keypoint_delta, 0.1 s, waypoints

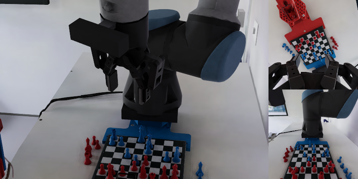R -12 332 661, 2 97 22, -83 -10 55, 57. Camera 569, 0 45 89, 100 0 0

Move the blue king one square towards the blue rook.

R501568533492490545515493508
